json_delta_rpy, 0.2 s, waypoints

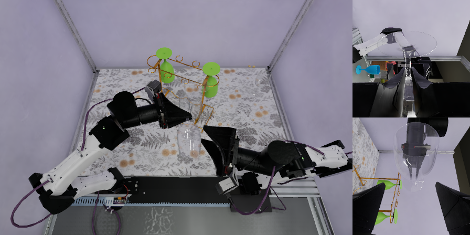R 61 -61 425, 26 96 -4, 0 4 100, 90. L 136 -8 431, 28 -96 -1, 1 -1 100, 10. Camera -169 19 940, 50 1 -86, 1 -100 -1

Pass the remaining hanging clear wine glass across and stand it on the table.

{"right": {"position": {"x": -2.7, "y": 32.2, "z": 8.5}, "rotation": {"roll": 2.2, "pitch": -0.2, "yaw": 0.0}, "grip": 1.00}, "left": {"position": {"x": 0.1, "y": 0.0, "z": 0.2}, "rotation": {"roll": 0.0, "pitch": -0.1, "yaw": -0.1}, "grip": 0.00}}
